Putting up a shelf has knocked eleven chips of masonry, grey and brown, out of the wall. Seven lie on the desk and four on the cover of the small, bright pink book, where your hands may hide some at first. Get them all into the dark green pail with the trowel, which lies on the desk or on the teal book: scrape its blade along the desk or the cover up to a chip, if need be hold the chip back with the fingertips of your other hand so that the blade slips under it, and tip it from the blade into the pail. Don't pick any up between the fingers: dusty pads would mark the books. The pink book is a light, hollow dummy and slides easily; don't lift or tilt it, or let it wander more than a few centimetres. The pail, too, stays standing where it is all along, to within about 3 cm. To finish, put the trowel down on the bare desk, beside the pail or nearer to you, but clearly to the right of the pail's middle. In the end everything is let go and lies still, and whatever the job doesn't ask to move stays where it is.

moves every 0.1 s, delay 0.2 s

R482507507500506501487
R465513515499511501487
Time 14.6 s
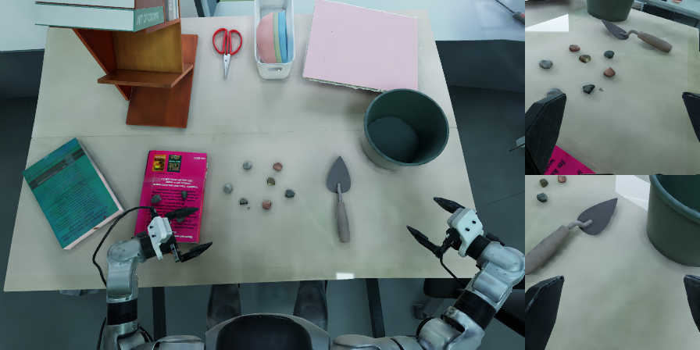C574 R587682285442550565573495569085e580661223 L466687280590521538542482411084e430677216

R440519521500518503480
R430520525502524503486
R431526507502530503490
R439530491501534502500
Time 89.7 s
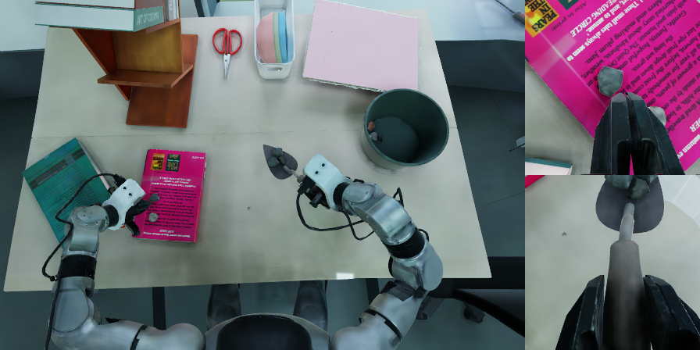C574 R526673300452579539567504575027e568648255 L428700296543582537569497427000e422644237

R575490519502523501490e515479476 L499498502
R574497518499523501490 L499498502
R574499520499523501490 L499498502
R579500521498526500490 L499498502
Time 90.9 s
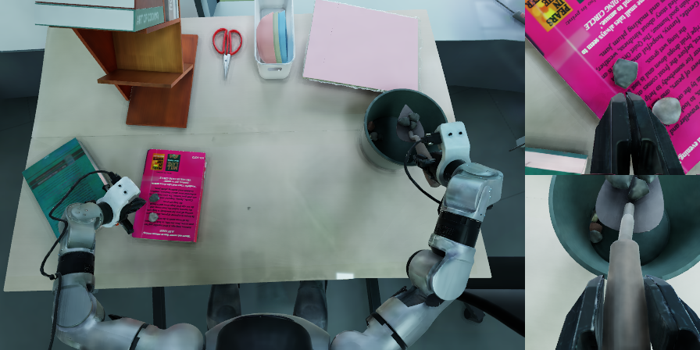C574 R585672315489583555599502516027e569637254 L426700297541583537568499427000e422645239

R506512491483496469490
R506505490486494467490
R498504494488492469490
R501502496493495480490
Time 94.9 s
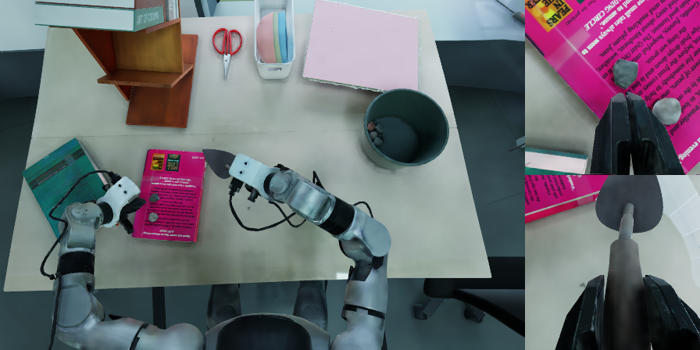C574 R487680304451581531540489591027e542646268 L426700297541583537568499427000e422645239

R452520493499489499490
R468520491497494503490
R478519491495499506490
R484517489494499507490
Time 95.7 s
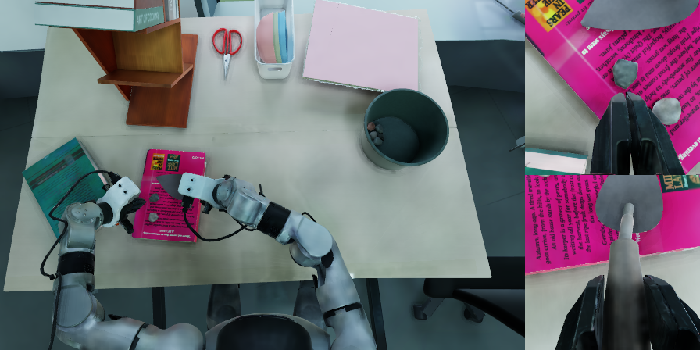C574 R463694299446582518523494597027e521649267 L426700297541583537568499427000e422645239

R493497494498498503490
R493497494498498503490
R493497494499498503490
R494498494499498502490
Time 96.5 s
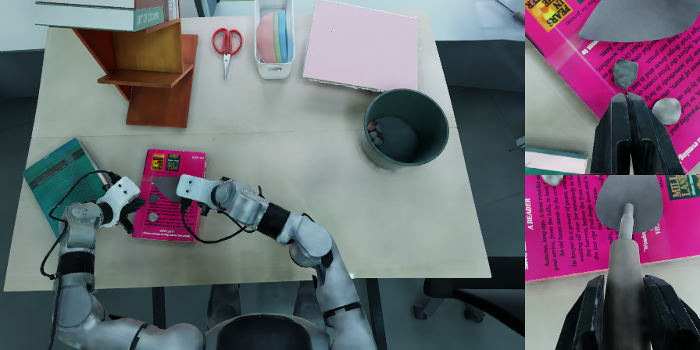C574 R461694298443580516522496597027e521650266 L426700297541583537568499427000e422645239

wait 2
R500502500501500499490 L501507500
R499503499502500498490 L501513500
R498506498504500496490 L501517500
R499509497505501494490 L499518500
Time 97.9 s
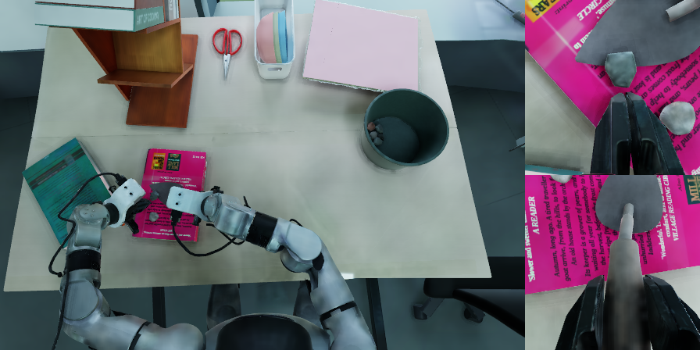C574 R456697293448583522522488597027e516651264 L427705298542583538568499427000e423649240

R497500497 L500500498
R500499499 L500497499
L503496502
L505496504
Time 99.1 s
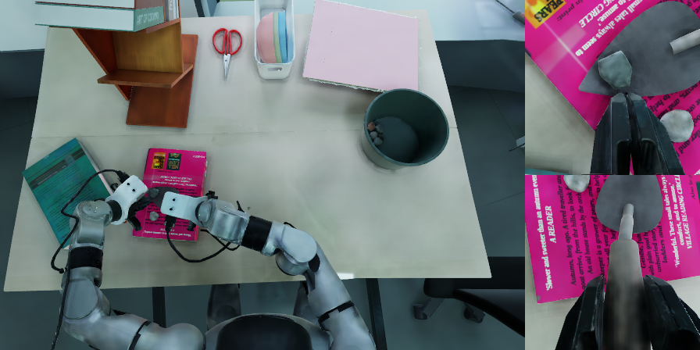C574 R454697291449583522522488597027e515652264 L428704299540584537569499427000e423647241

R505492506494500507490 L495485485502498499500
R504492504493500508490 L503492481502495498500
R501494500495498505490 L510495478502490497500
R499497496498497503490 L515497478503487496500
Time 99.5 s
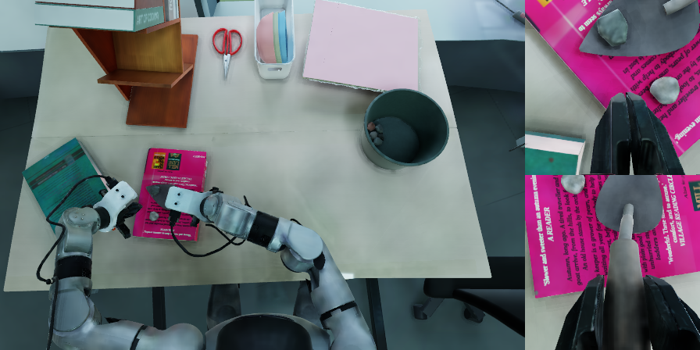C574 R456695293446582520523492597027e517651265 L423701294538585536569500428000e422644237

R498499493500496501490 L513498481502487497500
R499499494502496500490 L513499486502490497500
R501501497 L510499494501494497500
R501502499 L506499498501497498500
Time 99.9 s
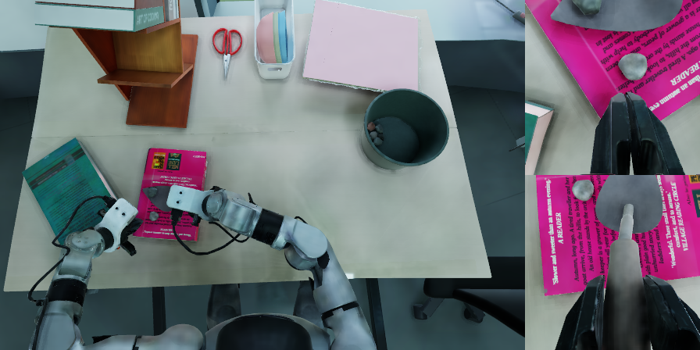C574 R455693291441579515519496598027e519651265 L425700285532584543579501439000e421635228

R502502501 L503498501
R501502501 L501498500
R501502501 L501498500
R501502501 L501498501
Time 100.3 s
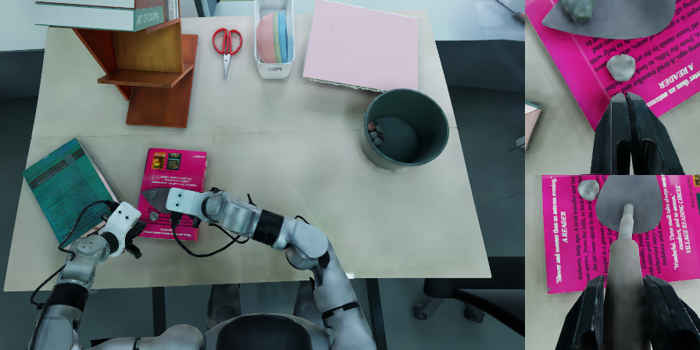C574 R455693291441579514517495598027e520651266 L427700283532584545581500442000e421634227

hold
hold
hold
hold
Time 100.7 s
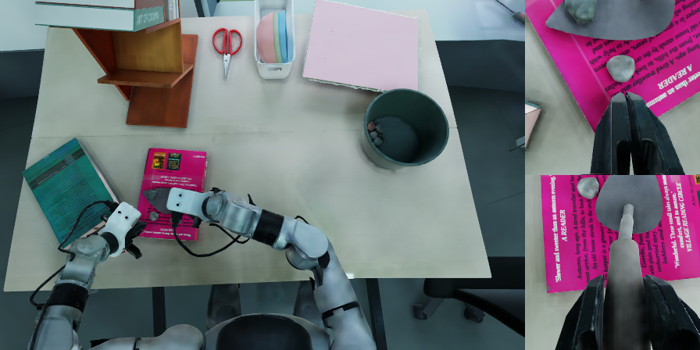C574 R456693291441580514518495598027e520652266 L427700283532583545582500442000e421634227

hold
R500502499501500500490 L501506502
R499504499502500499490 L501512503
R498507498505500498490 L501516505
R497509498507499496490 L498518505
R496509496506499496490 L497513502
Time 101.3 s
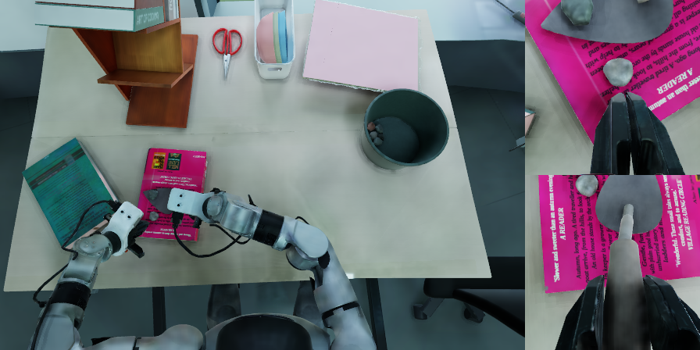C574 R456695291442580516518494598027e520652265 L428702284533583545582499442000e421635227

R496507496506499497490 L496507500
R495505495504500498490 L496503499
R494503492 L498503499
R493501489 L498503498
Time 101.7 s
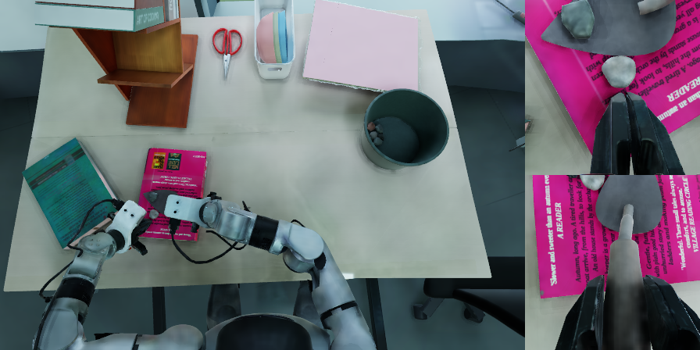C574 R455697290444581520518488598027e518654264 L428705286533582546582499443000e420638229

R491500485 L499503498
R492500486 L499503498
R493500486 L499502498
R495499490 L500500499
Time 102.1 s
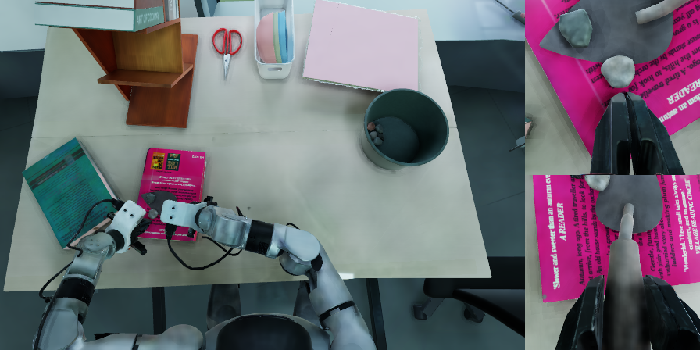C574 R452698288446581523518484597027e516654263 L428705286533582546582500442000e420638229

R497498495 L500497500
R498498496 L502497502
R498498496 L504497504
R498498496 L505497506
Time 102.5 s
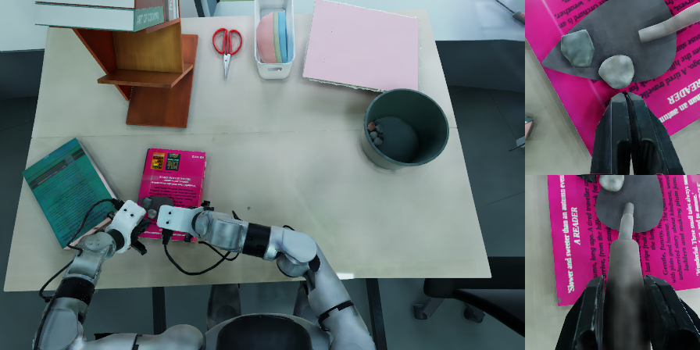C574 R451698286446581523518485597027e515655263 L428705286532583546582500443000e420638229

R498498496 L506497508
R498498497 L506497507
R498498498 L504497505
R498499498 L501491501
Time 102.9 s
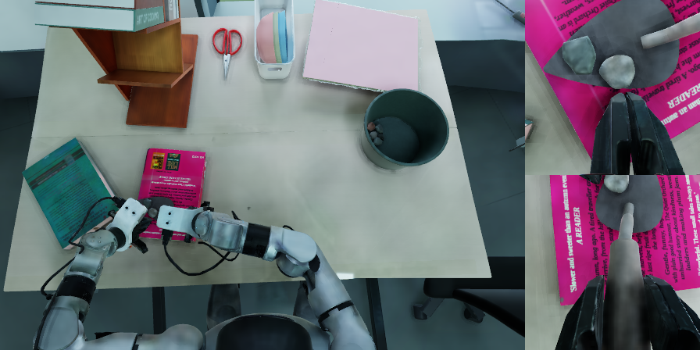C574 R451698285446581522518485597027e515655263 L428705286532584545582499443000e420638230

R498499499 L500486499
L496481493
L494479490
L498485494502501497500
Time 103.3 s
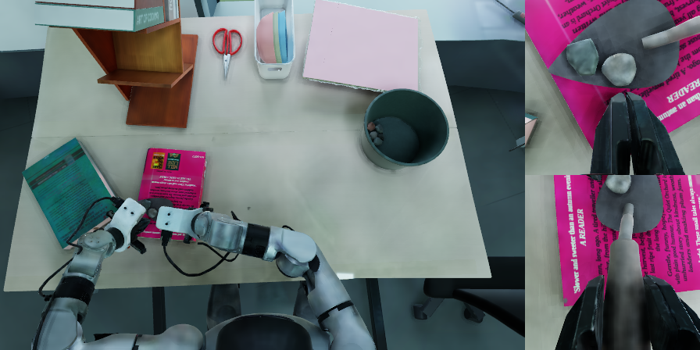C574 R451697284445581521517486597027e515655263 L427704285530585544582500443000e421637229

L502492499501501497500
L505496502
L502496503
L502496503
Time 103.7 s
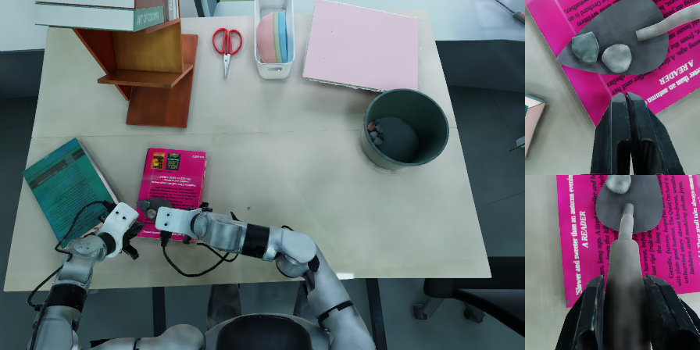C574 R451697284445581521517486598027e515655263 L426700283531584544581500442000e421633226

L502496503
L502496503
L501496503
L501497502
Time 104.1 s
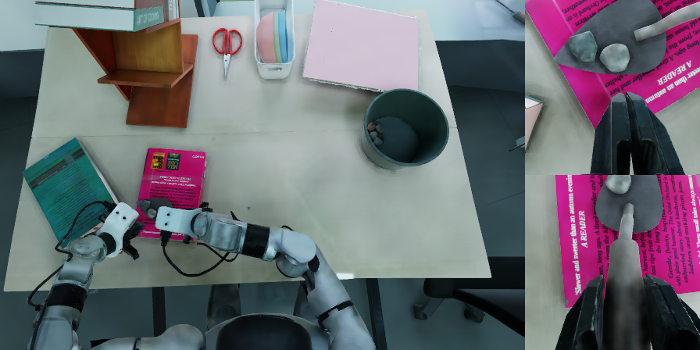C574 R451697285445581521517486597027e515655263 L426700283532584544582499442000e421633226

L500498501
hold
hold
hold
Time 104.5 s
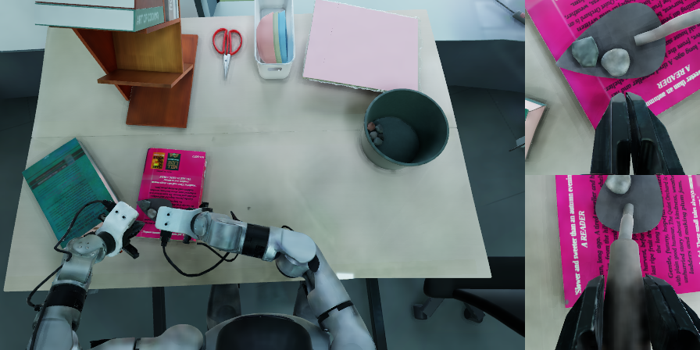C574 R451697285445581521517486597027e515654263 L426699283532583545581499442000e421633226

hold
R501496500
R501491500
R502481501490500506490
R502474502481500511490
R510473506483505510490 L499497500500500500517
R515474506489510507490 L497494500500500500517
R531476507495513503490 L493487500500500500529
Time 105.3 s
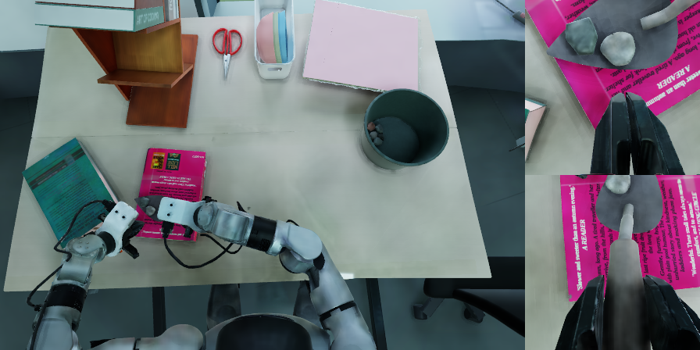C574 R452691286440579514519498598027e518652265 L426699283533583545581499442002e421633226

R541477506496514502490 L490483500500499500518
R557477509499516501490 L487478500500499500526
R564475508499517502490 L487477500500499500518
R574475509501517502490 L488477500500500500527
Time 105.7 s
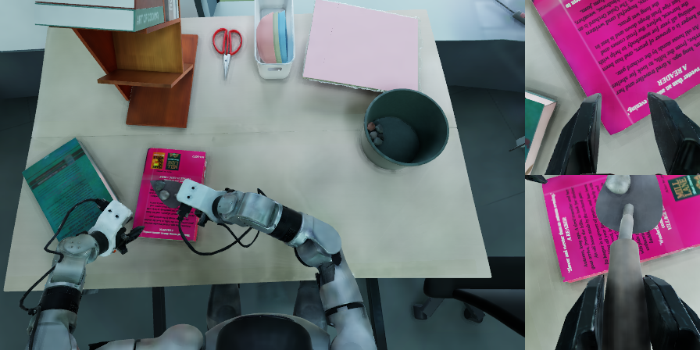C574 R462685290440578518534505594027e525653267 L424695283533583545581500442032e422632225

R581475510501517502490 L487478500500500501518
R581478504501516502490 L489484500499500501526
R583480505500516502490e584462470 L490489499499499502518
R585485508501518500490 L494495499499499502510
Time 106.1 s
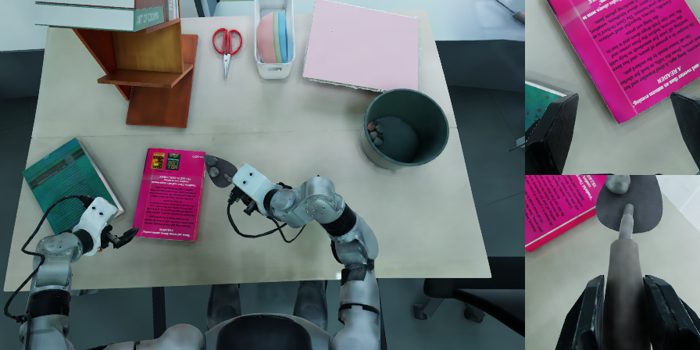C574 R493676297447577536560504580027e547655265 L421686284534582546581499442070e422629224

R575489503498515503490 L496498499
R580489510500517502490 L497500500
R587487517502520500490e528482463 L498501500
R583488519502519500490e520480468 L497501500
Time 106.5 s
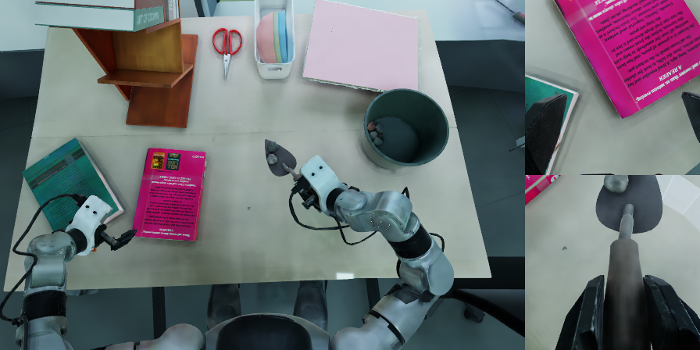C574 R524672300457577546576504565027e570645253 L419684284533583545582499443084e423629224

R581493519501520500490 L498501500
R576500518499518501490 L498501500
R580501518498520500490
R582501519498521500490
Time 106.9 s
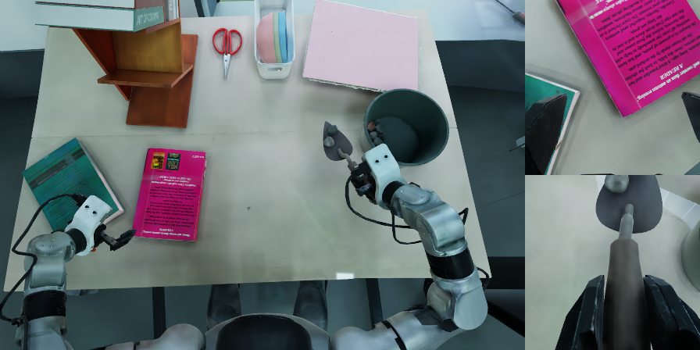C574 R552668305467576555588504547027e577639243 L419684284532583545582499443084e423629224

R583503518497522499490
R568507513496519498490
R556509507495516496490
R535515500492510493490
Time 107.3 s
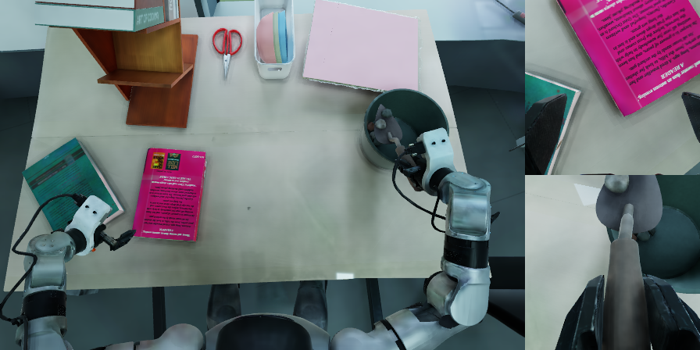C574 R576667313479576561596506526027e575637246 L419684284532583545582499443084e422629224

R519519498489505491490
R510523495485502489490
R505523496483500488490
R507519493483499478490
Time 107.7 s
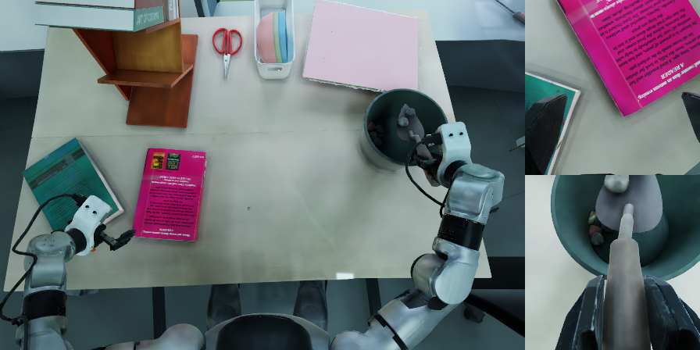C574 R585671315489582556599501517027e570636253 L419684284532583545582499443084e422629224

R506513491483497470490
R506506489486496467490
R500505492488494469490
R502502495494496480490
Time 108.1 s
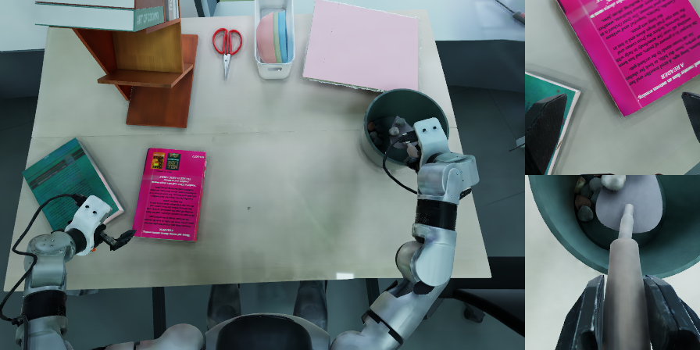C574 R585677315504590543596485522027e565636258 L419684284532583545582499443084e422629224

R506500496497500489490
R507500497499502495490
R509500496499503496490
R507499497499502497490
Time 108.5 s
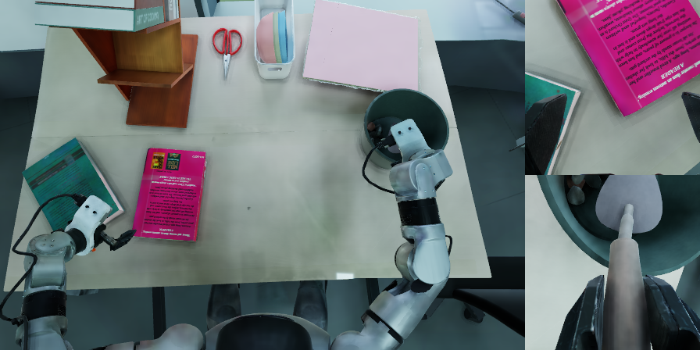C574 R582678314522591536588466532027e564637259 L419684284532583545582499443084e422629224

R507500497499502498490
R506500497
R503499499
R502499499
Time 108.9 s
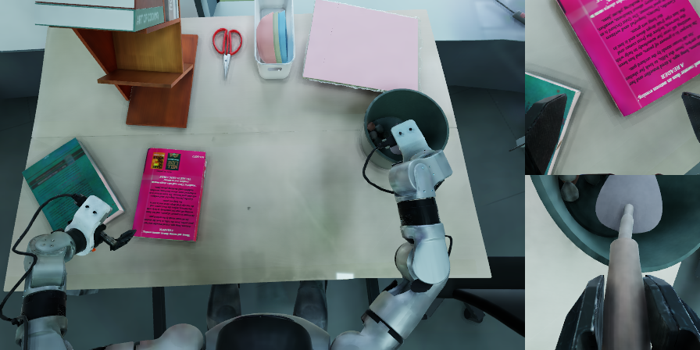C574 R583678314525591535588464531027e564637259 L419684284532583545582499443084e422629224

R502499499
hold
hold
R501493500502501507490
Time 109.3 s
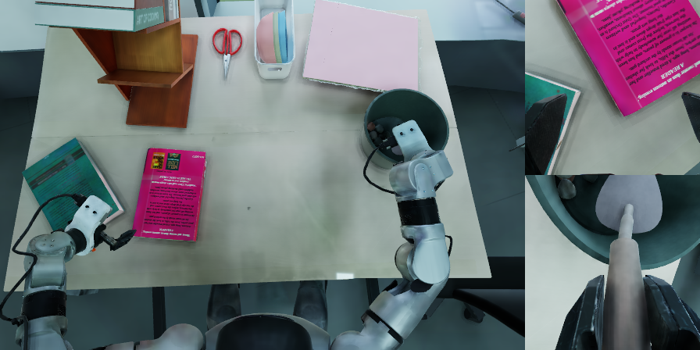C574 R584678313526591534588464531027e564637258 L419684284532583545582499443084e422629224

R501486499505502514490
R504476496509504525490
R502470494512505533490
R503472494514507533490
R504477493514508529490
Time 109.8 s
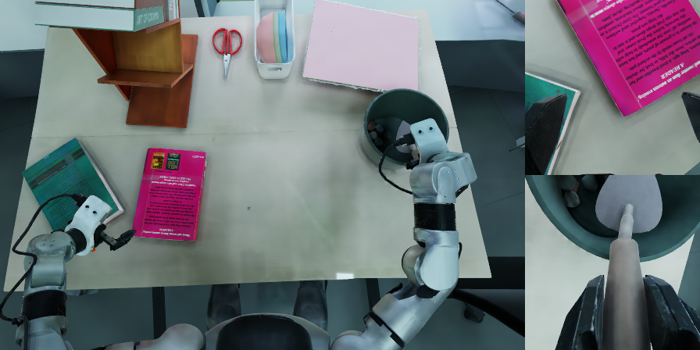C574 R586672312511591539595478524027e566634256 L419684284532583545582499443084e422629224

R515489485512512518490
R523497479511514510490
R537504468509516503490
R538503468510514502490
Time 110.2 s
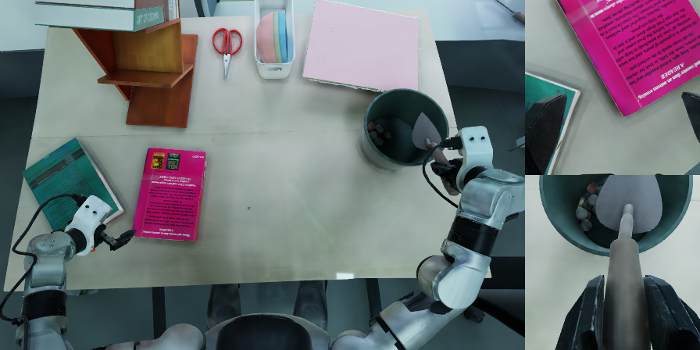C574 R594665306495584554600502507027e571632249 L419684284532583545582499443084e422629224

R536504471510512501490
R531504478511510500490
R517515489511505501490
R508525498511502501490
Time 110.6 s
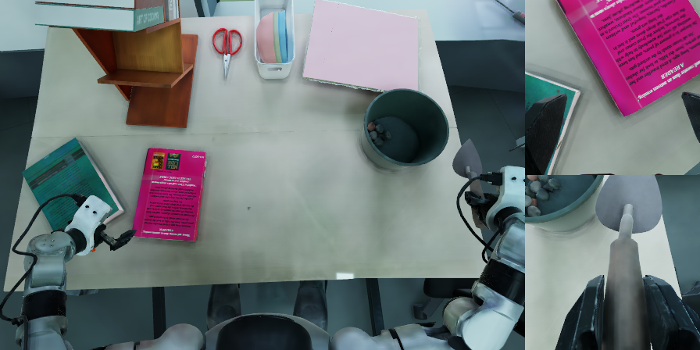C574 R610669292508581558599500486027e579633235 L419684284532583545582499443084e422629224

R500542504510500502490
R500552505510501502490
R503553503509502500490
R503549503509502500490
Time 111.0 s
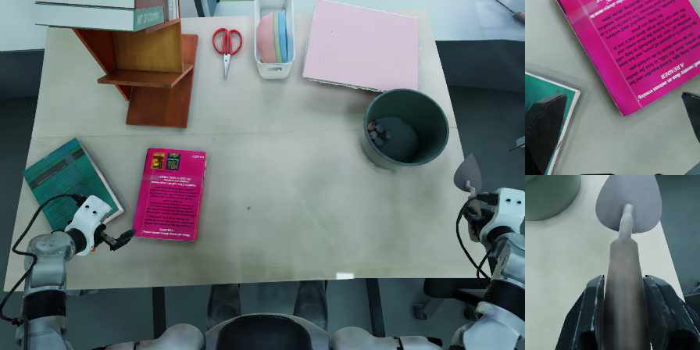C574 R614683288510578562598501483027e581636228 L419684284532583545582499443084e422629224

R505536502511502497490e503531493
R506529499512503496490e502530489
R508518499515503494490
R505508509520501493490
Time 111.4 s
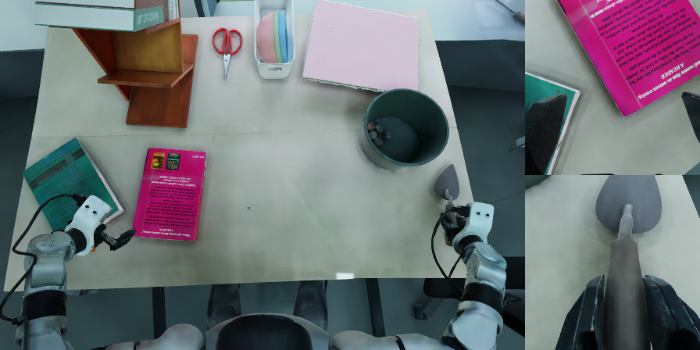C574 R613702287509574566598504482027e582645228 L419684284532583545582499443084e422629224

R504507504516501494490
R506506499511501495490
R506502498506501497490
R506500497503502499490
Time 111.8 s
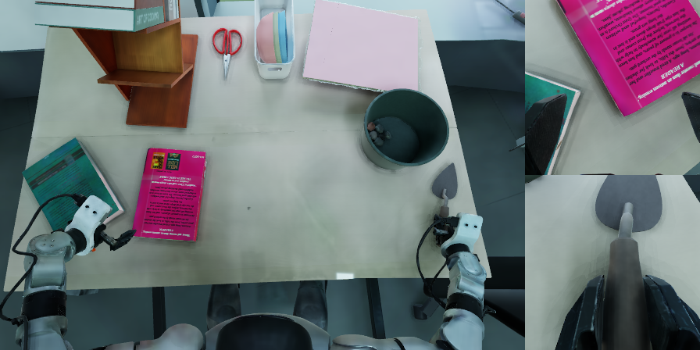C574 R613710288514560578598500482027e581655224 L419684284532583545582499443084e422629224

R506499496
R505499496
R505499496
R505499496
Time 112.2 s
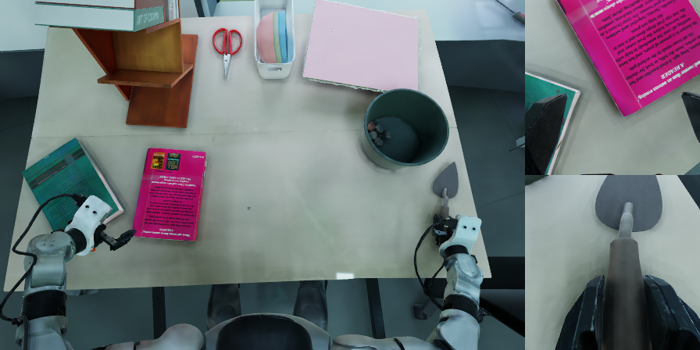C574 R613710288515557581598499482027e581657224 L419684284532583545582499443084e422629224

R504499497
R503499498
R502499499
hold
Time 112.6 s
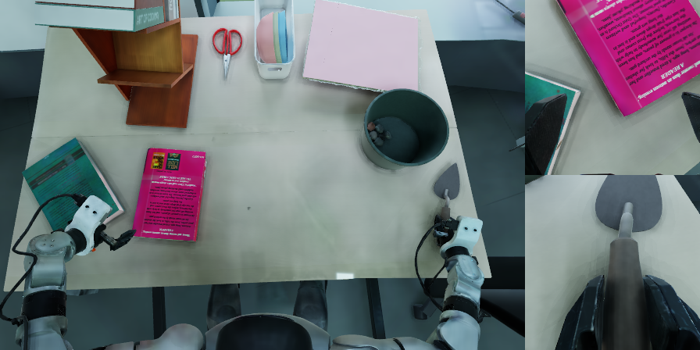C574 R614710287516557581598499481027e581657223 L419684284532583545582499443084e422629224

hold
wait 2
R501500500500500499525
R500501500500500499525
R500494500500500500526
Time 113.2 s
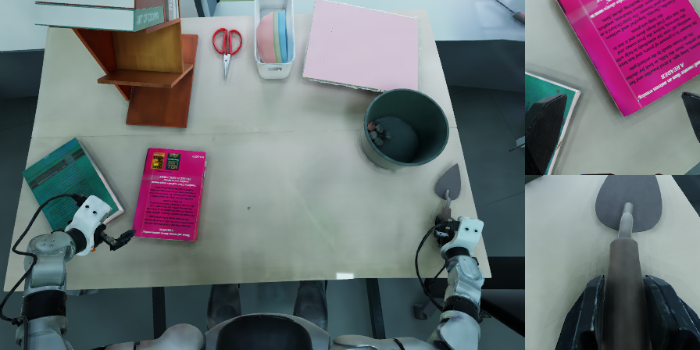C574 R614710287516557581598500480027e581657223 L419684284532583545582499443084e422629224

R499489499499499500510
R497482499499499501510
R496476500499500501507
R496474501500500502514
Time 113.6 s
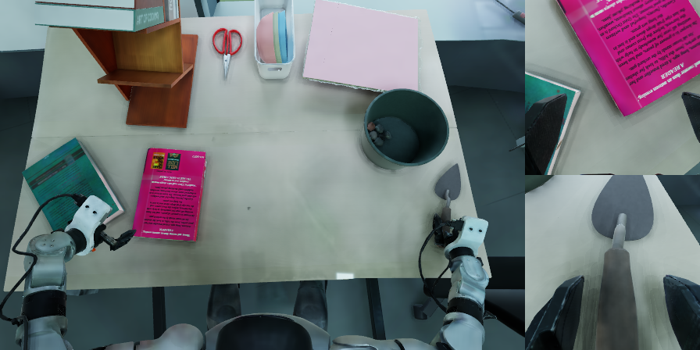C574 R615707287518556581598497480057e582654223 L419684284532583545582499443084e422629224

R494477501500500503512
R495480502500500503517
R496483502500500502512
R496494500500500502506e500497495
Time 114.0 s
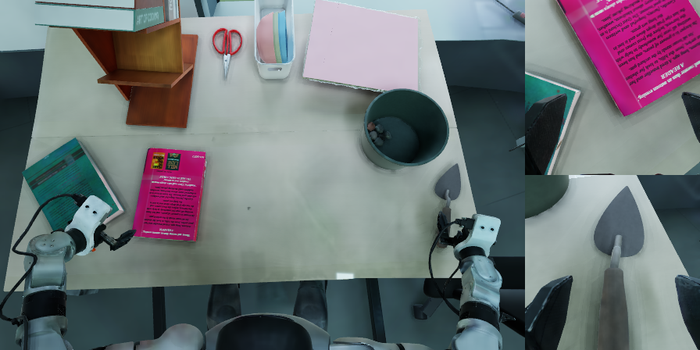C574 R616697287518556581598497480075e583646221 L419684284532583545582499443084e422629224

R497498500e500502495
R497503499
R497500502
R498504499
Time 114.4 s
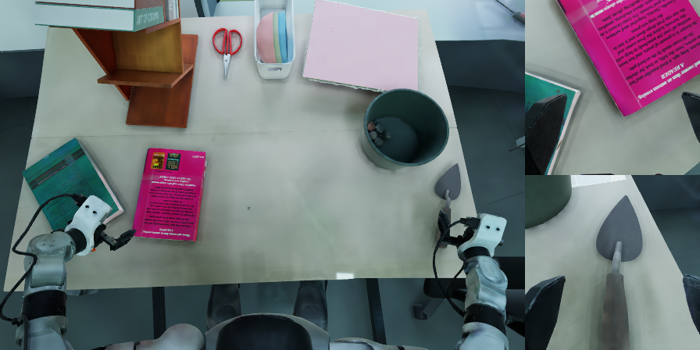C574 R615694287518556581598499479083e583643220 L419684284532583545582499443084e422629224

R498505498
R499504499
hold
hold
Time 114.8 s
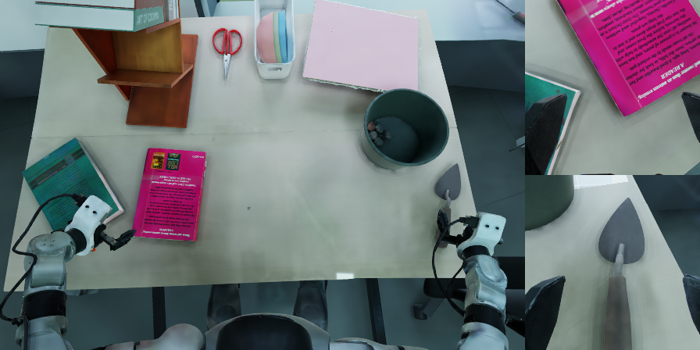C574 R615694287517556581598499480083e583643220 L419684284532583545582499443084e422629224

hold
hold
hold
hold
